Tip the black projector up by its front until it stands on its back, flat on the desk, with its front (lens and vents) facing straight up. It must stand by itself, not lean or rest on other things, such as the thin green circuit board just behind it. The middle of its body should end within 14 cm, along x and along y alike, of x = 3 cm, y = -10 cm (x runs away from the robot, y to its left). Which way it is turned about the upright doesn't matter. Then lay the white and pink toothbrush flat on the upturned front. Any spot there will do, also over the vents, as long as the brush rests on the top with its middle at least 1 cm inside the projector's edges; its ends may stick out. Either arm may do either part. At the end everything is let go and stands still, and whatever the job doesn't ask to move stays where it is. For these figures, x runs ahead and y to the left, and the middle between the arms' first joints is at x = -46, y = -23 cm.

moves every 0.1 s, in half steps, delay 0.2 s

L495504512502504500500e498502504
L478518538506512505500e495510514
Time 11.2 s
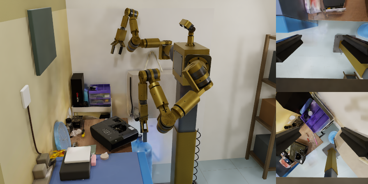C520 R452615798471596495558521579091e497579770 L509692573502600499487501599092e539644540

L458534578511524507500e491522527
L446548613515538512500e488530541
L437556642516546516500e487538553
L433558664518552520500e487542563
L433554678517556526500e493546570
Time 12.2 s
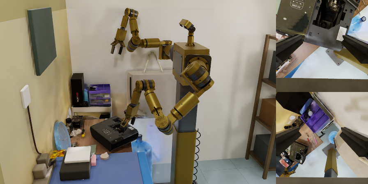C520 R452615798471596495558521579091e497579770 L481710640477592533562488578092e535660564

L499504566505518513500e506514525
L502504522502508504500e503504508
hold
L498502496
L498502496
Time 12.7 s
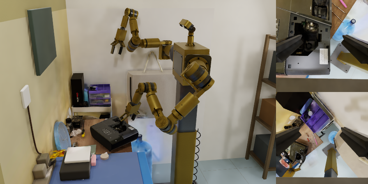C520 R452615798471596495558521579091e497579770 L480710661472586543578494563092e537665573

L498502496
hold
L502506504498500500484
L505512511498502500484
L501518512500502500489
L497524512
L497524510
L499522510
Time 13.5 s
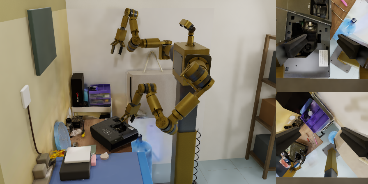C520 R452615798471596495558521579091e497579770 L479714663472586542578495562074e538666574

L497520510
L499514506
L498512504
L495512506
L497512506
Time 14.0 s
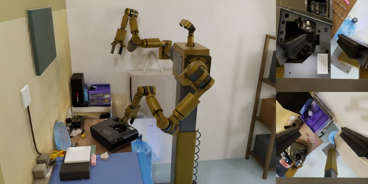C520 R452615798471596495558521579091e497579770 L478718665473586542578494562074e539667575

L497512506
L497512506
L498510504
L500510504
L500508502
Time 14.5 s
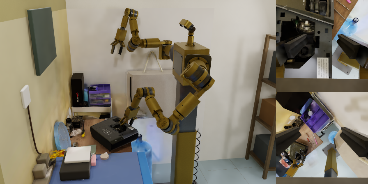C520 R452615798471596495558521579091e497579770 L477721666473586542578494562074e539667576

L498506502
L498506504
L500506502
L500506502
L498506502
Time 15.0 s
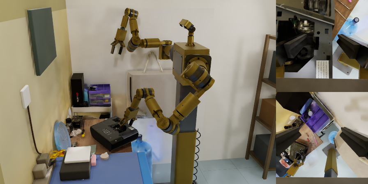C520 R452615798471596495558521579091e497579770 L477723667473586542578494562074e539668577

hold
L500502500
L500504502
L498504502
L498504502
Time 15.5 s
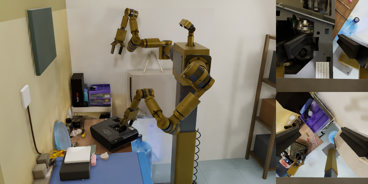C520 R452615798471596495558521579091e497579770 L477724668473586542578494562074e540668577

L498504502
L500504502
L500504502
L500506502
L498504502
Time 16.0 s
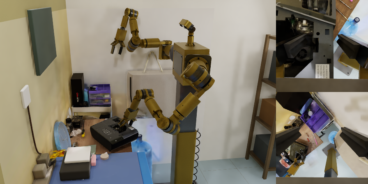C520 R452615798471596495558521579091e497579770 L476725668473586542578494562074e540668578

L500502500
hold
hold
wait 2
L500500500500500502460
L500500500500500502460
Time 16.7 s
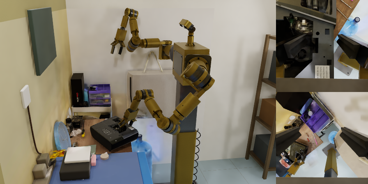C520 R452615798471596495558521579091e497579770 L476726669473586542578494562074e540668578

L500502500500500500460
L500500500500500500460
L500500500500500500467
L498500500500500500466
L498500500500500500466
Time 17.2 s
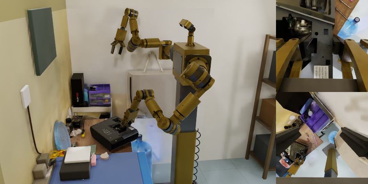C520 R452615798471596495558521579091e497579770 L477726669472586542578495562035e540668578

hold
hold
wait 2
L498492498502500498490
L498484498505500494490
L496476500507500491490
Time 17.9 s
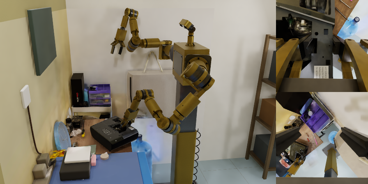C520 R452615798471596495558521579091e497579770 L477726669473586542579494562035e540668578

L492470501509498491490
L492468501509498491490
L494472501507500491490
L492470503509498491490
L489468505509496491490
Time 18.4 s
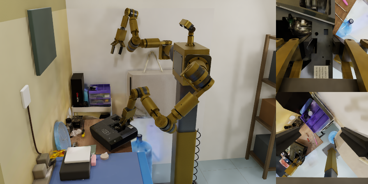C520 R452615798471596495558521579091e497579770 L476721668481586547578484560035e536665576

L491470505509496489490
L491468507509498491490
L492474503507498495490
L489476505507496495490
L487472507509496493490
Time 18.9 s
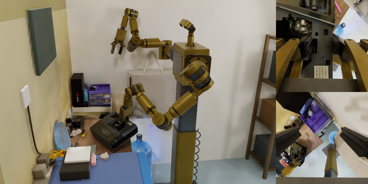C520 R452615798471596495558521579091e497579770 L476715668489584553574471561035e532661576

L485468509509496493490
L485468509509496493490
L487476507506498497490
L487478507506496497490
L485474509509494495490
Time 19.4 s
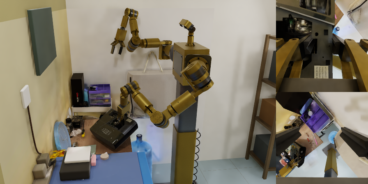C520 R452615798471596495558521579091e497579770 L474709670494581559567460562035e529659577

L483470508509494495490
L483472506508494497490
L481472508509492495490
L481474510509490493490
L479472510511490495490
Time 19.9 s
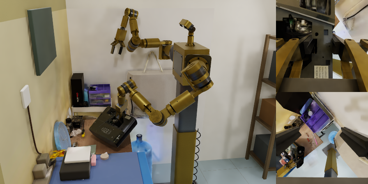C520 R452615798471596495558521579091e497579770 L471703672496577564559450564035e527657577

L485480509508494499490
L483482506508492497490
L479478510511488495490
L479478510511488495490
L481478510513488495490
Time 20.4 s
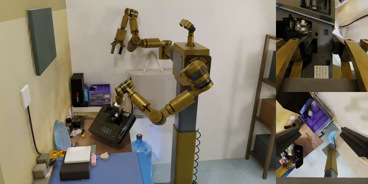C520 R452615798471596495558521579091e497579770 L467698674494571570548441565035e527657578

L477480510515486493490
L481484506511488495490
L481484506513486495490
L477482508515484495490
L485488505510490499490
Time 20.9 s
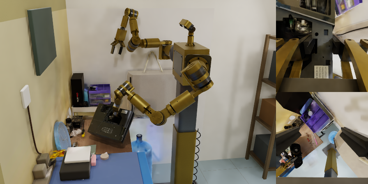C520 R452615798471596495558521579091e497579770 L462694676489564576534430563035e529659577

L485488505512488497490
L477484506517480496490
L475486506519478496490
L479488506519480496490
L482488502519480496490
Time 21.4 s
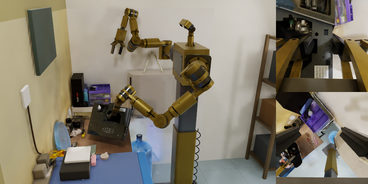C520 R452615798471596495558521579091e497579770 L457690677479554582519420557035e535665577

L482488500520480498490
L484490500520480498490
L486492501520480498490
L488494499522482498490
L490496497522482498490
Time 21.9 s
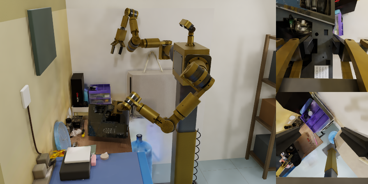C520 R452615798471596495558521579091e497579770 L451688678464539585505410544035e546673578

L490498495520484500490
L492498495520486502490
L495498491520486500490
L497500492518488500490
L497502494518490502490
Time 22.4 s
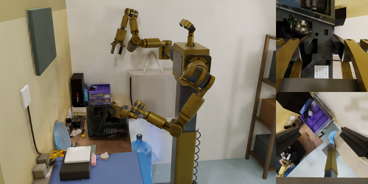C520 R452615798471596495558521579091e497579770 L448687676451523584499403525035e558680581

L497500492518492502490
L499502490516494500490
L499502492512496501490
L498500496508498503490
L498498496508498503490
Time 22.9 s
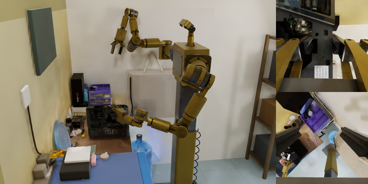C520 R452615798471596495558521579091e497579770 L447688674445510583497401510035e566684585

L499500494508498501490
L498500496506498501490
L499496494506498503490
L499494494508498503490
L498498496
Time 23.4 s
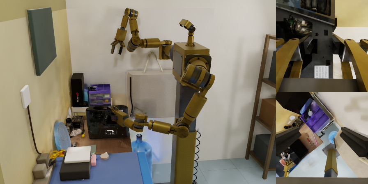C520 R452615798471596495558521579091e497579770 L447689673444503583498400503035e568684586

L498502500
hold
L498498500
L498500500
L498500500
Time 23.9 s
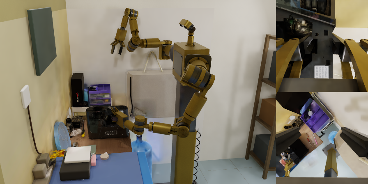C520 R452615798471596495558521579091e497579770 L447690672443501582499400500035e569685588

L498500500
L498500500
L498500500
L498502500
L498504500
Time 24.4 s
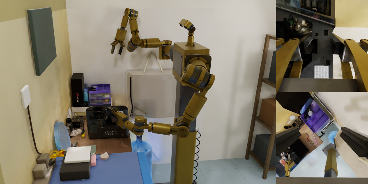C520 R452615798471596495558521579091e497579770 L447690673443500582500400500035e568685588

L498502498
L498502498
hold
hold
hold
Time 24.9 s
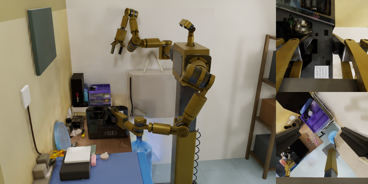C520 R452615798471596495558521579091e497579770 L447690673443499582500400499035e568685588

hold
R500500500500500500460 L500500500500500500540
R500500500500500500460 L500500500500500500540
R500500500500500500460 L498500500500500500537
R500500500500500500469 L500502500498500500517
R500500500500500500485
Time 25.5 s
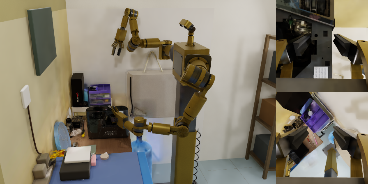C520 R452615798471596495558521579053e497579770 L447690672443499582500400499065e568685588

R500500500500500500495
hold
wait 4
L505500490
L512500483
Re522480478 L514502477
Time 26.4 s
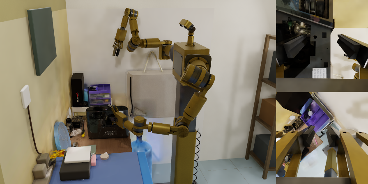C520 R452615798471596495558521579029e497579770 L446689672443499582500400499075e568685588

Re527474473 L517502476
R501498492 L517502476
L517504476
L517504476
Re522480482 L510504485
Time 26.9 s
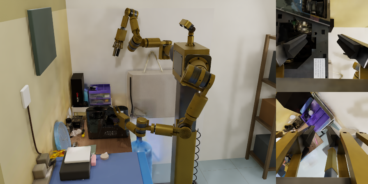C520 R452615798471596495558522579029e499576767 L450689667443499582500400499075e572685585

Re522478482 L510500485
R501498494 L514498479
L517500476
L515498475
L515498475498500498500
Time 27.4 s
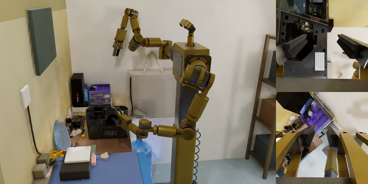C520 R452615798471596495558521579029e501575766 L454689662443499582500400499075e576686582

L514500477
L514500479
L509500487
L507498489496500498500
L509494487
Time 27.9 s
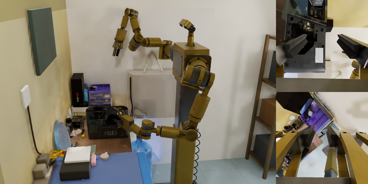C520 R452615798471596496558521579029e502574765 L458688657443500582499400500075e579686578

Re507492495 L510494485
Re507492495 L507496489496500498500
L507496489
L507494491
L507496491
